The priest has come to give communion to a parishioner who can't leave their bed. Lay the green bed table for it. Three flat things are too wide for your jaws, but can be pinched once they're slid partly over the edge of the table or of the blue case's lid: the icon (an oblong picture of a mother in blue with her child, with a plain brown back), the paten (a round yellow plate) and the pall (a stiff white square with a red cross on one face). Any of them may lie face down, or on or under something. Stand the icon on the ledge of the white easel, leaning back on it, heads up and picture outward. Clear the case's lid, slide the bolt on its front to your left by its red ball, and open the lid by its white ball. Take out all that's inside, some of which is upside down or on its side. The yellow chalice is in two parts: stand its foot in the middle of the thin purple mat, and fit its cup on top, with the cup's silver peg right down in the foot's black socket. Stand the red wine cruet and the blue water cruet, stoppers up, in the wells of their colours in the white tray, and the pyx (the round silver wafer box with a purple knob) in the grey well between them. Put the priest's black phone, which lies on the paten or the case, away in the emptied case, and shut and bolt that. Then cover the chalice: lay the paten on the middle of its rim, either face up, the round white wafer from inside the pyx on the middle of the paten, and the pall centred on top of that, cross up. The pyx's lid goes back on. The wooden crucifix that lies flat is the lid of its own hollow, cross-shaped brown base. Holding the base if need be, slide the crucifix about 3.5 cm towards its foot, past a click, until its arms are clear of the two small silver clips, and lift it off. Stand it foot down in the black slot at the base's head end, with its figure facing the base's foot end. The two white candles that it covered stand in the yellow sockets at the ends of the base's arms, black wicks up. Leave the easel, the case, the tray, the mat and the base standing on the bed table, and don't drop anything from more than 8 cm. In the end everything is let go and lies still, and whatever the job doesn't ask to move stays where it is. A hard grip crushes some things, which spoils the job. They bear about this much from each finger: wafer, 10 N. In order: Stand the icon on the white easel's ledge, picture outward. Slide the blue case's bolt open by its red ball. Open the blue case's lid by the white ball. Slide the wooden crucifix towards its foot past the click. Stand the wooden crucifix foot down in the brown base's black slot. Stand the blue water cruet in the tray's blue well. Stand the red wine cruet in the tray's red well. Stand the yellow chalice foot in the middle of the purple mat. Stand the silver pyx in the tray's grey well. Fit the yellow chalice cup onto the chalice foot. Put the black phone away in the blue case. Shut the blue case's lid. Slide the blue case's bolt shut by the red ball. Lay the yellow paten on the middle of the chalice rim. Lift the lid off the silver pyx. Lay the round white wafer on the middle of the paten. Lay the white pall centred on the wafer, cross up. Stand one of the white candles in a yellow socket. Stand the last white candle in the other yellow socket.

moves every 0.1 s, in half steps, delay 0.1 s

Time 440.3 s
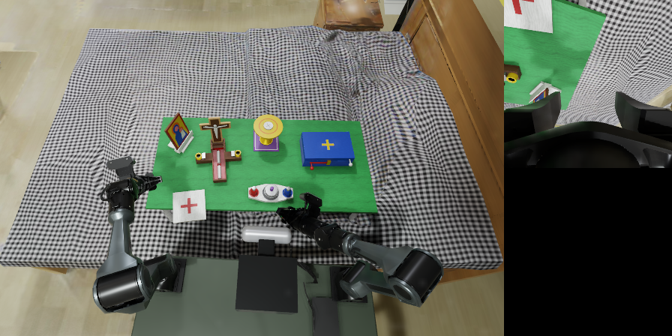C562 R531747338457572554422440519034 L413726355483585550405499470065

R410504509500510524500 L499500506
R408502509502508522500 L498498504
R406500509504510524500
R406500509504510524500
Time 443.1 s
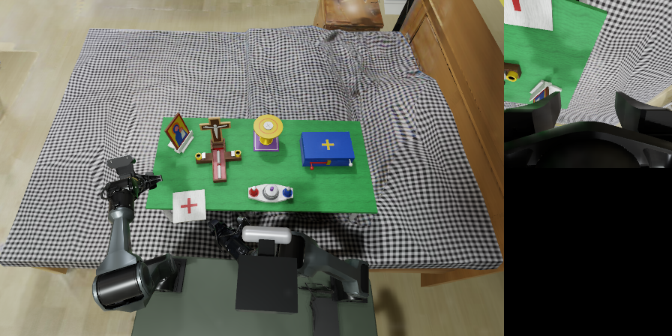C562 R469769334441549565468413537034 L413726356484584551404499470065

R479440510512498515500
R479440510512498515500
R481446508509498513500
R486460505507500509500
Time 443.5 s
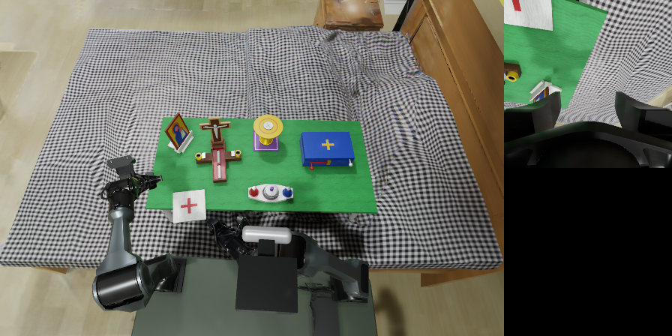C562 R467766335440545566471411534034 L413726356484584551404499470065

R492478503
R498492502
hold
hold
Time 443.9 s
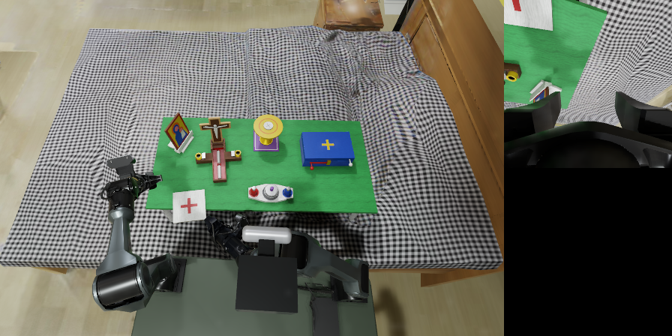C562 R466762335438542567474409533034 L413726356484584551404499470065

hold
R500524500
R498546500
R493558507500498498500
R487558509
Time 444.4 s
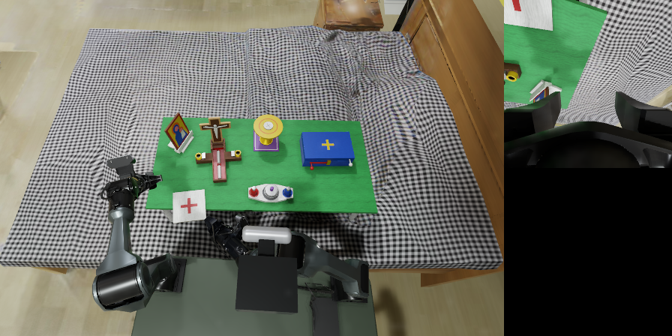C562 R465765336438541567474409532034 L413726356484584551404499470065

R489540511
R488522519
R488510523
R488506523
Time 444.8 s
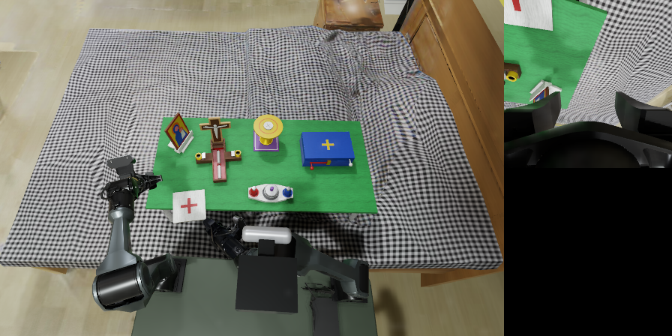C562 R463770337438541566473409531034 L413726356484584551404499470065

R494510517
R495514513
R495514513495500494500
R493514513
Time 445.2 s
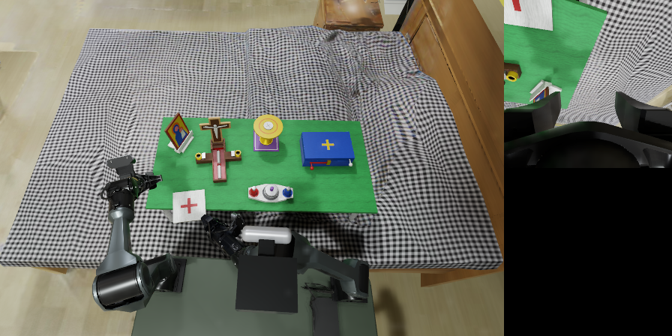C562 R461770340437540567474408531034 L413726356484584551404499470065

R491512515
R493512513
R499512510
R503514506
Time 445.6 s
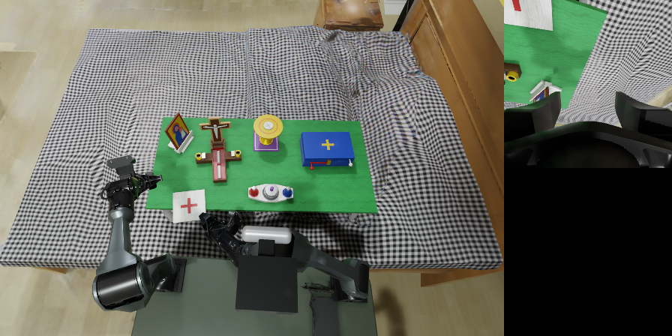C562 R459770341438541567473409531034 L413726356484584551404499470065

R502512504
R502512502
R502512502
R504512502
R504510502
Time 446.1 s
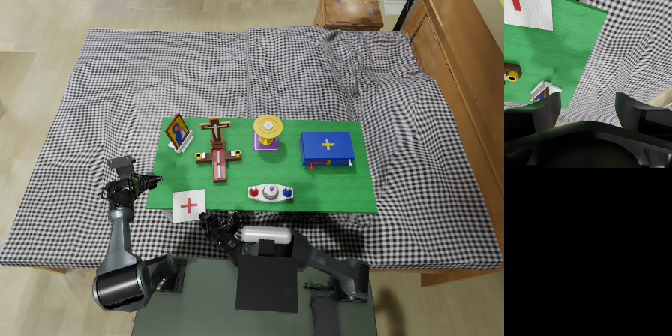C562 R459771342438542566473409532034 L413726356484584551404499470065

R502506502
hold
hold
hold
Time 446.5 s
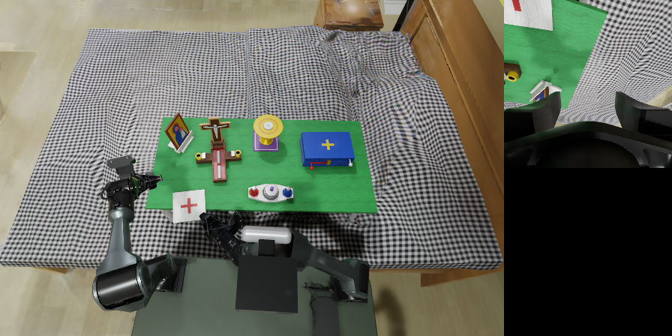C562 R460772342438543566472410533034 L413726356484584551404499470065

R500498500500500502467
R500498500500500502467
R500498500500500502482
R502506498500500498488
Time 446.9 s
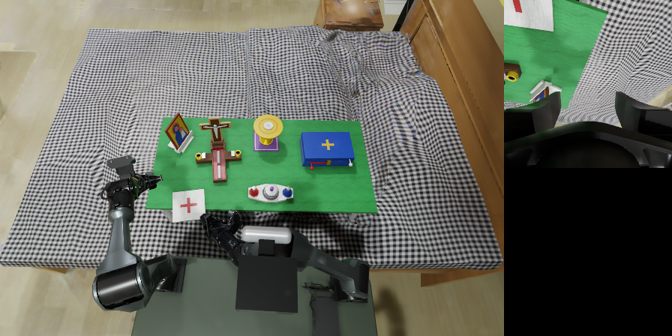C562 R459770342438541567474409532013 L413726356484584551404499470065

R504508496500500498488
R504508498500500498488
R504494498
R504480498
R504470498
R506464497
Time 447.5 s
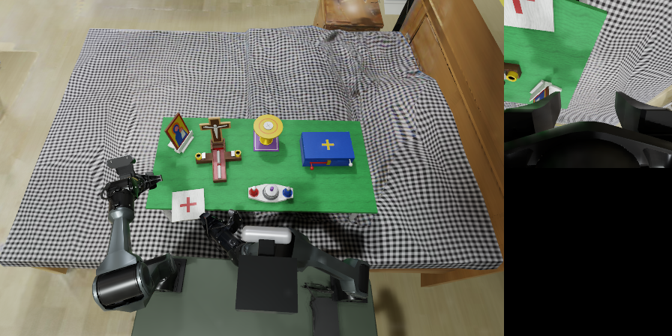C562 R459768342438540567475408531012 L413726356484584551404499470065

R506466495497500494490
R508470495497500494491
R509474493497500494492
R511474493497500494493
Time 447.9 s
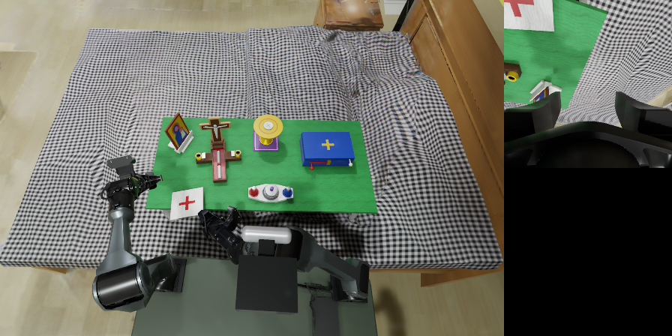C562 R458761343438540567475408531008 L413726356484584551404499470065

R510470495498500496493
R508466495
R506462497
R504456500
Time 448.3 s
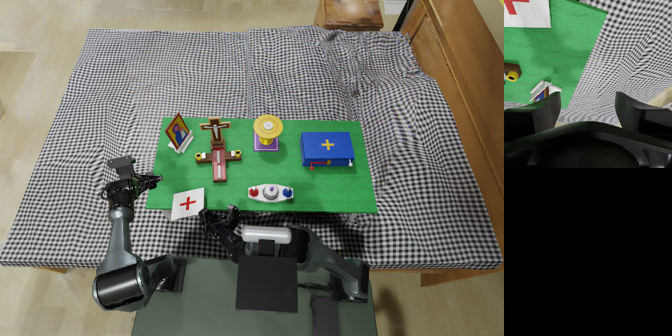C562 R459757342438542567473409533007 L413726356484584551404499470065

R502464500
R502476502
R502484502
R500482502
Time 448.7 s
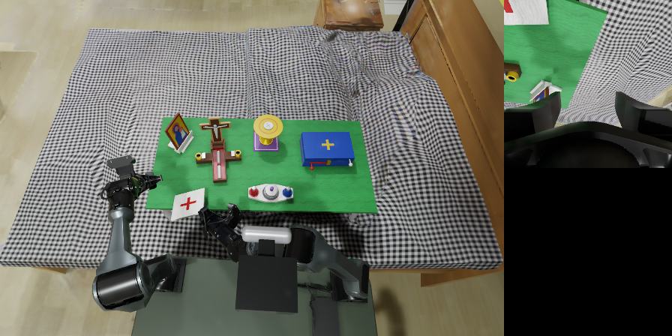C562 R460754341439544566472410533007 L413726356484584551404499470065

R500482502
R500482504
R498484504
R498488502
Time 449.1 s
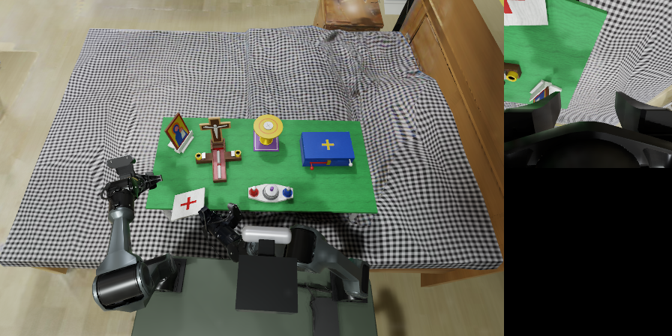C562 R460753341439543566472410533007 L413726356484584551404499470065

R498492502
R500494502
R500496502
R500496502
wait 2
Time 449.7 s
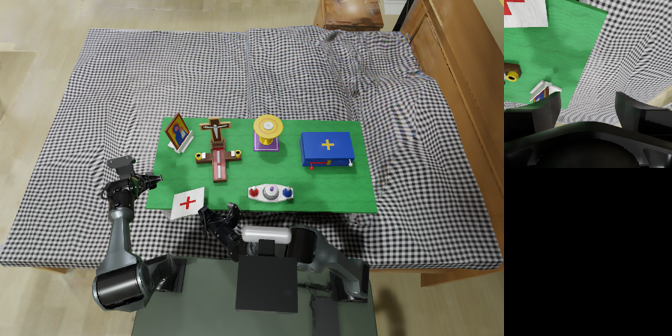C562 R460752342438543566473410533007 L413726356484584551404499470065

hold
hold
hold
R502474504502498504495
R507448507505498508495
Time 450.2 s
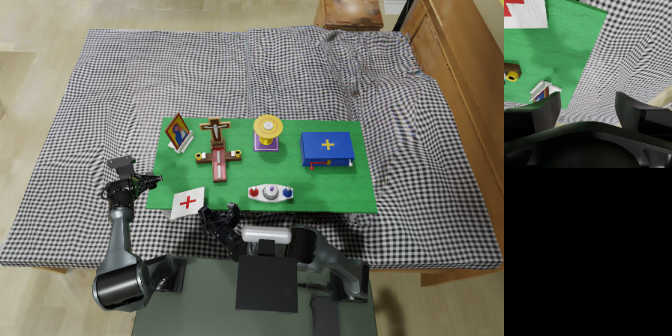C562 R460752342438542567473409532007 L413726356484584551404499470065

R518412520508496515495
R527392529512496519495
R543386544514498521495
R551388553516500521495
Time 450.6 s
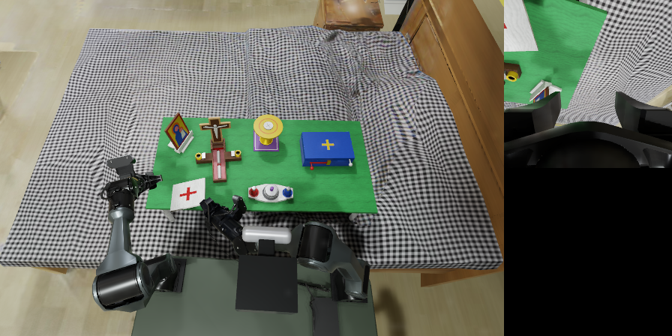C562 R463738346435534568480406528007 L413726356484584551404499470065

R560398562516502519495
R567404568516504519495
R574416573516504515495
R578424577517506514495
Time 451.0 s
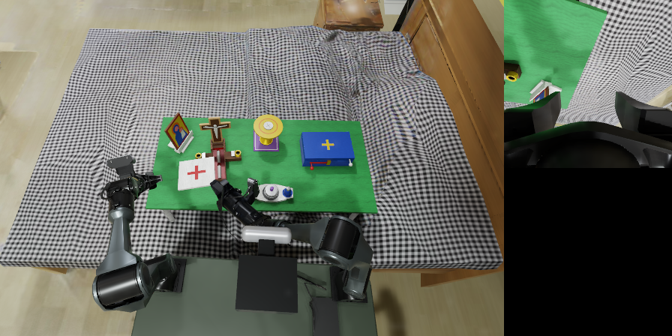C562 R474720357433521572491403520007 L413726356484584551404499470065

R569440572515506511495
R560454562513506509495
R554462557511506507495
R536476539509504505495
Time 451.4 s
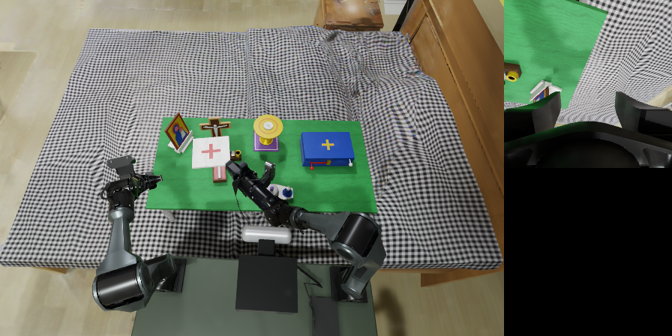C562 R486710369435512576497401513007 L413726356484584551404499470065

R538478540506504503495
R543478548508506503495
R554476559509508505495
R541484544506506503495
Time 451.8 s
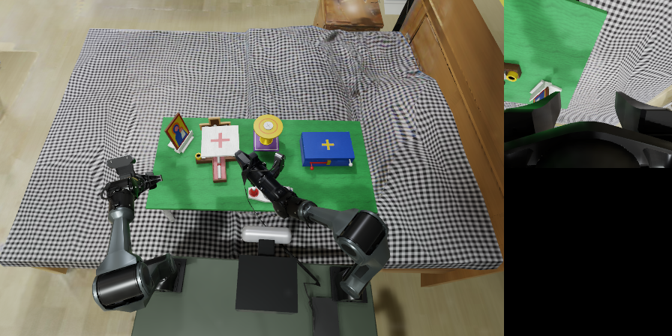C562 R494706376438508578499400509007 L413726356484584551404499470065

R541484544507506505495
R545484550506506503495
R556482561509508505495
R541486548507506505495
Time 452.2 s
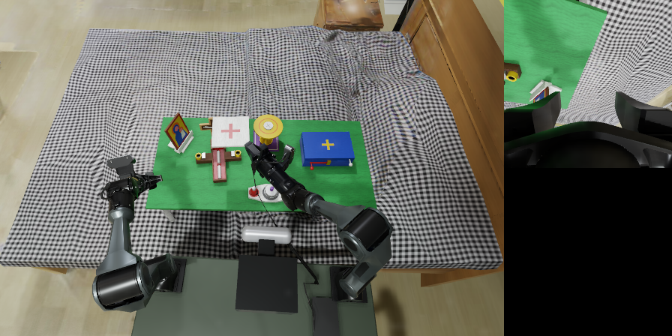C562 R502704383440505580499400506007 L413726356484584551404499470065

R541488550507506505495
R544494558504506504495
R555496569504506502495
R542498554502506504495
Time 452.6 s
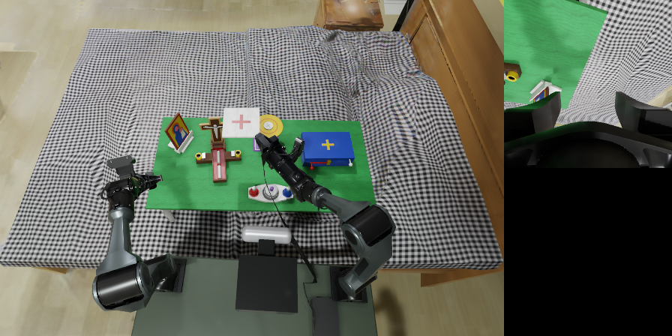C562 R510702391443503582499400503007 L413726356484584551404499470065

R541504552502504502495
R546510556502504502495
R557514567502506502495
R543508552500504504495
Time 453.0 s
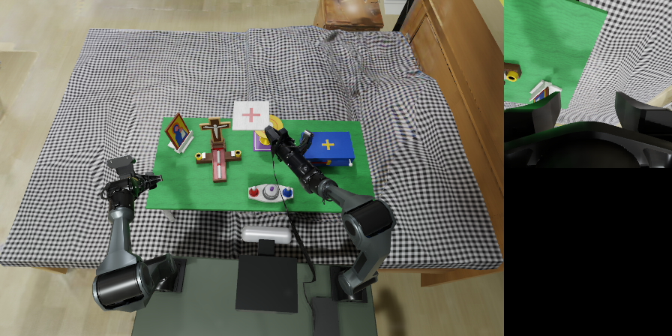C562 R518704399444503583496400502006 L413726356484584551404499470065

R541516550498504504495
R544526554496502502495
R552536561496504502495
R541526548
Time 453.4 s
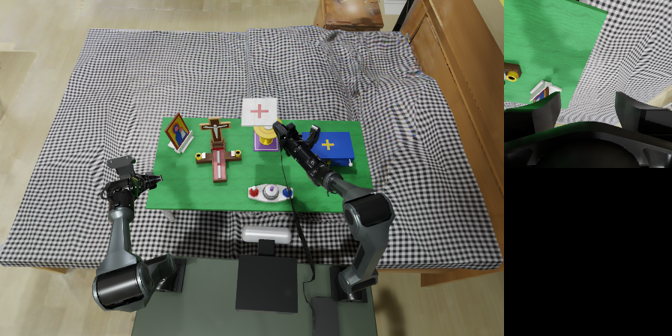C562 R526708406445506583494400503006 L413726356484584551404499470065

R534534541494502503495
R530546539492500503495
R532554543490500503495
R528544535492502505495
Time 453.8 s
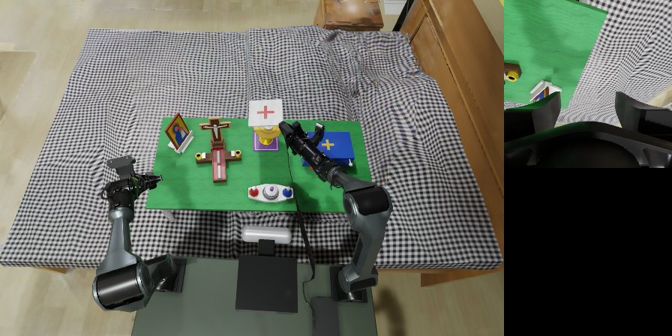C562 R531716411444511582491401507007 L413726356484584551404499470065

R519538526495502507495
R512530519497504506495
R510526517499504506495
R510522517499504506495
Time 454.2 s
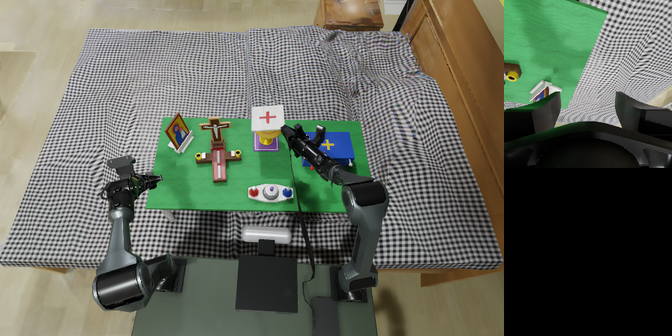C562 R533725413443515581490401511007 L413726356484584551404499470065

R510518517499506506495
R510512517501506506495
R510508517501506506495
R510506517503506506495
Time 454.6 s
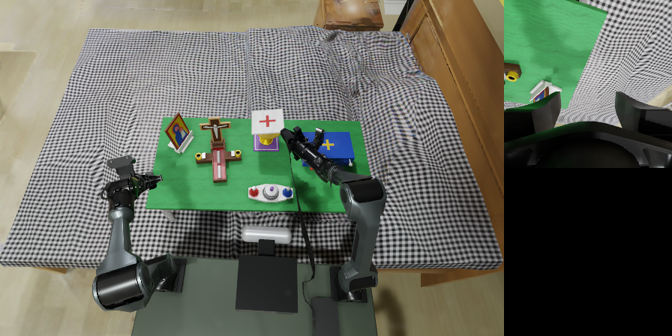C562 R534730413442517580489402514007 L413726356484584551404499470065

R510506519503506506495
R510506517503506506495
R510500517503506508495
R510492517503506508495
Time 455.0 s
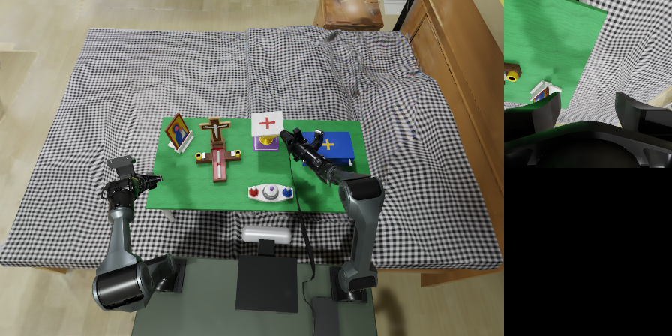C562 R534733414442518579489402514007 L413726356484584551404499470065

R510488517503506506495
R510486517503508506495
R510488515503508506495
R510488515503508506495
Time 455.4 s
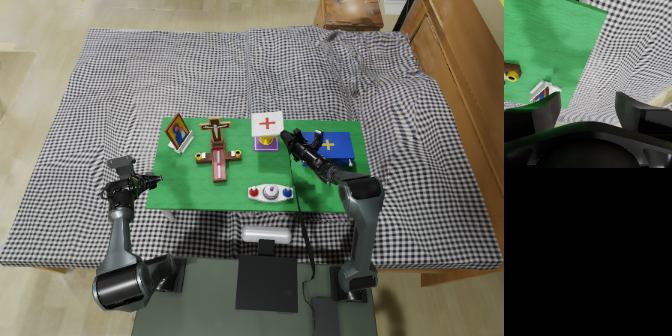C562 R534733414442518580489402514007 L413726356484584551404499470065

R507490513503506506495
R505494510
R502498504
hold
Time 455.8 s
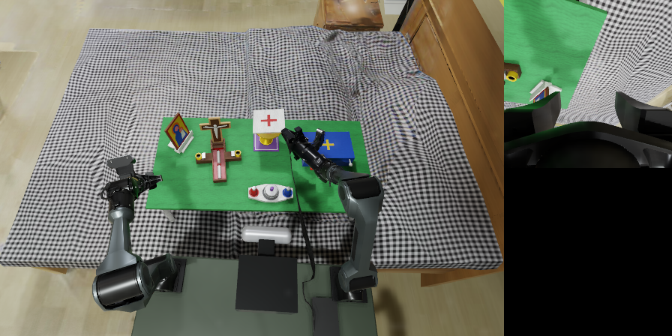C562 R535732416444516581492401514007 L413726356484584551404499470065

hold
hold
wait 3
R498508502
R498514504
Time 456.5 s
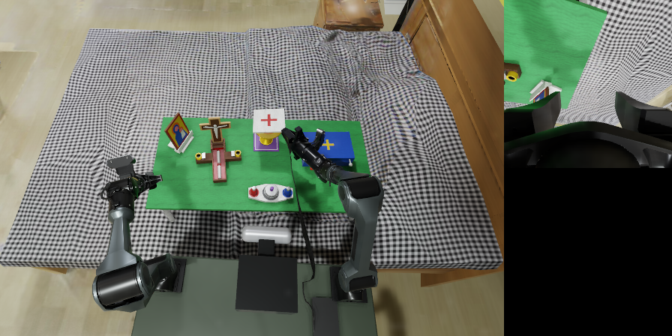C562 R535732416444515581492401513007 L413726356484584551404499470065

R499518506
R499518508
R499510506
R498508504
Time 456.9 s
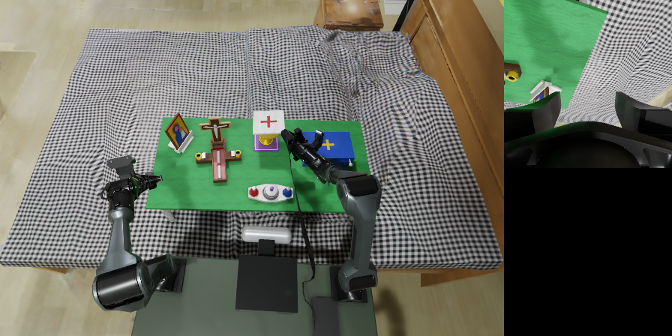C562 R535736417444516581492401514007 L413726356484584551404499470065

R496508504
R496508504
R496510504
R496510502
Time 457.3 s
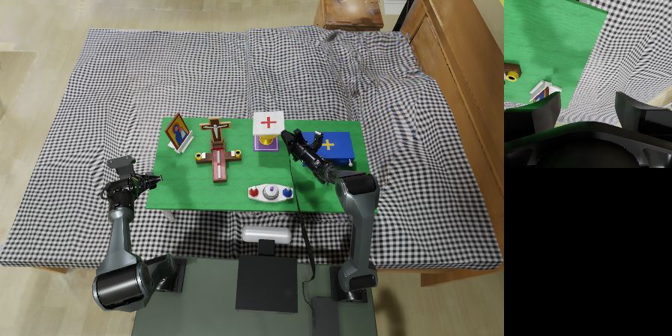C562 R535738417444516581492401514007 L413726356484584551404499470065

R496508500
R496502500
R496498500
R496498500
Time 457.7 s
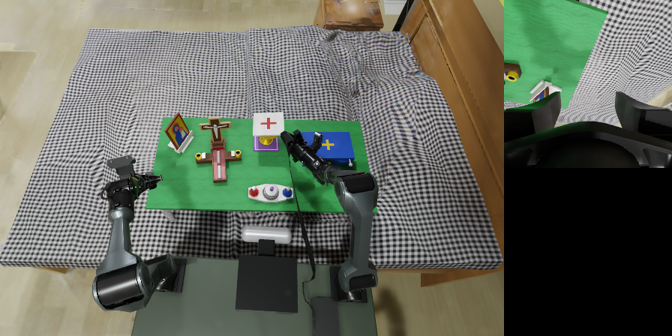C562 R535739417444516582492401514007 L413726356484584551404499470065

R496496500
R496496498
R496498498
R496498498
R496498498
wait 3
R500498500500500500531
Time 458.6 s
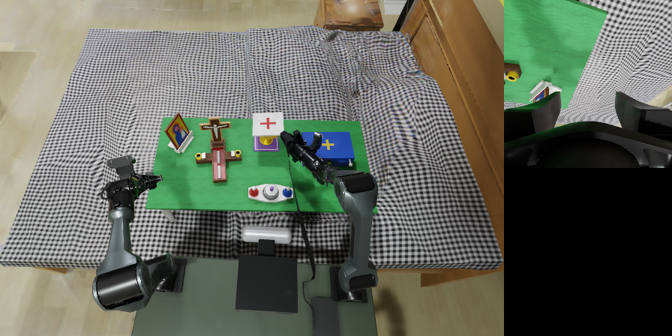C562 R534739417444516581492401514007 L413726356484584551404499470065

R500498500500500500531
R500498500500500500522
hold
hold
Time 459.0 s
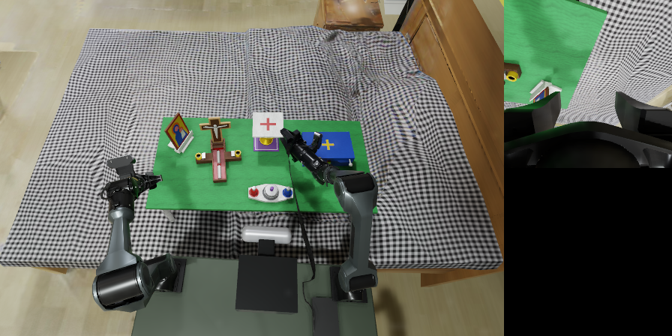C562 R534739417444515581493401513036 L413726356484584551404499470065

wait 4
R511504487
R518506476
R523508470
R525510471
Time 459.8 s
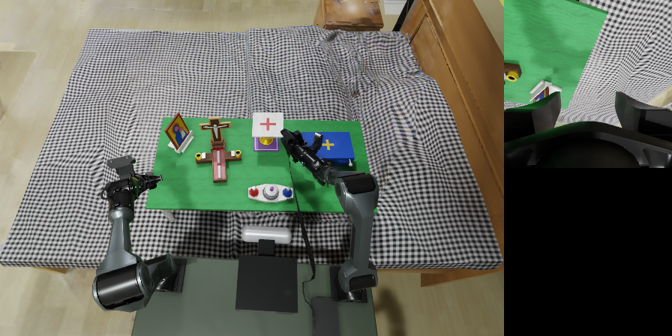C562 R535738416444515581493401513036 L413726356484584551404499470065

R524510476
R520508478
R516510480
R516512478
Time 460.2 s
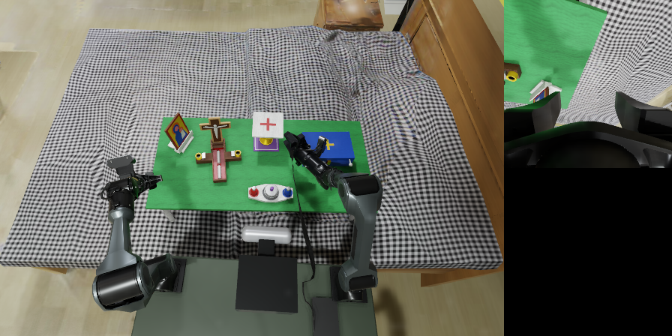C562 R538738412444514582493401513036 L413726356484584551404499470065

R516514478
R514514483
R511514487
R507512491
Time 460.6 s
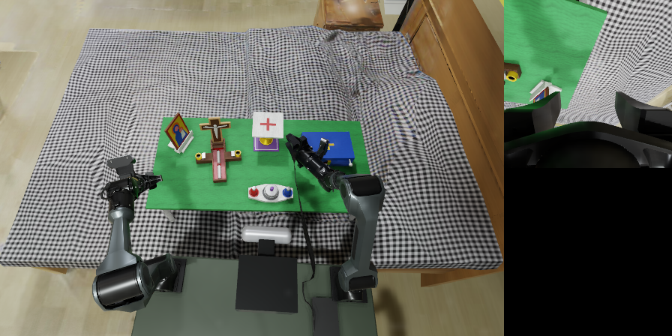C562 R539738410444514582493401512036 L413726356484584551404499470065

R505514491
R505514491
R505514493
R503512494
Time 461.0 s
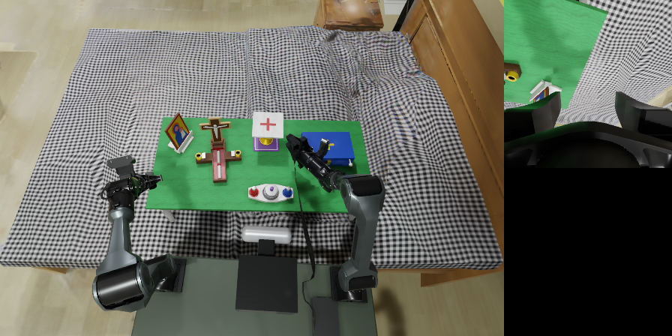C562 R540738410444514582493401512036 L413726356484584551404499470065

R502510498
R502508498
R502506500
R500506500
R500506500
R500504500
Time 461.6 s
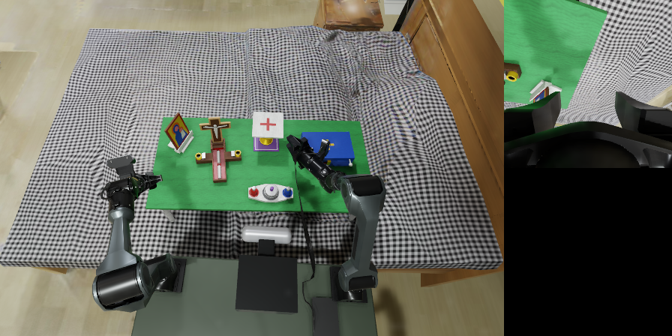C562 R540739409444515581493401513036 L413726356484584551404499470065

hold
hold
hold
R494492480497498494490
R488486463495496490490
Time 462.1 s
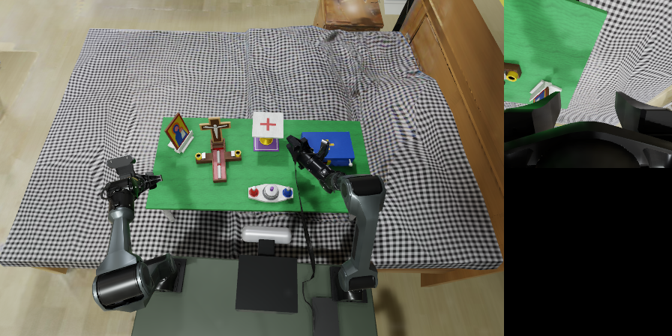C562 R540739409444515581493401513034 L413726356484584551404499470065

R469482455494494477495
R450482457494490464500
R434490462494486456500
R430498463493486454500
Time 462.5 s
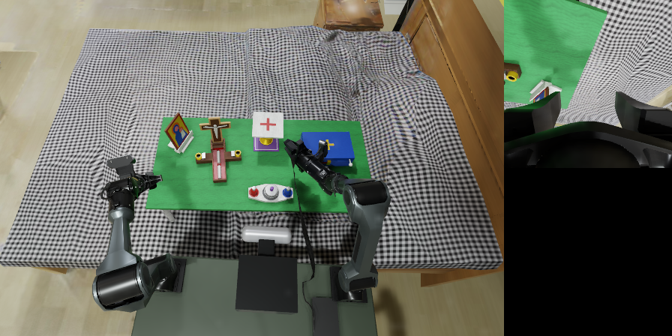C562 R536736403443524579480403515027 L413726356484584551404499470065

R430502467493484452500
R431500471497484452500
R429496475499484452500
R427498475499484452500
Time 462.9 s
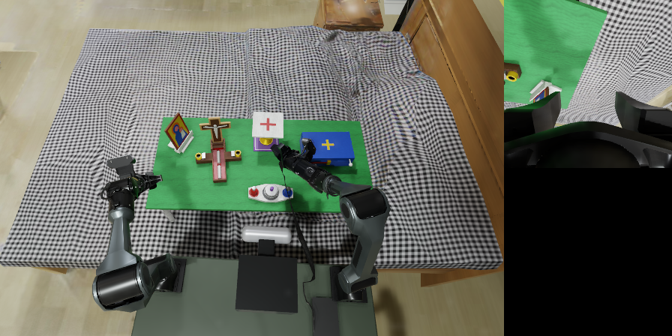C562 R524736396443540572455412513027 L413726356484584551404499470065

R427502475499484452500
R427502475499484452500
R427504475501486452500
R429504475503486449500
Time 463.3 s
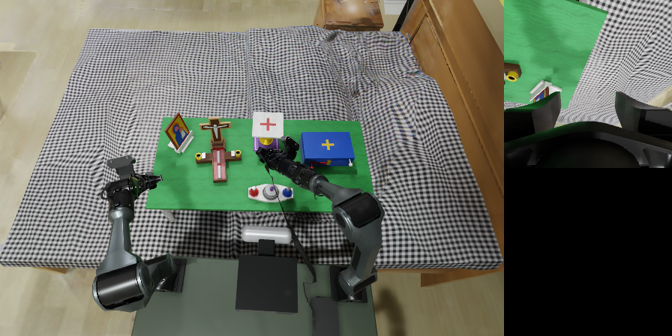C562 R511736392447553566434425507027 L413726356484584551404499470065

R429510475503488449500
R433518476501490448500
R436524478499492448500
R438524478501492446500
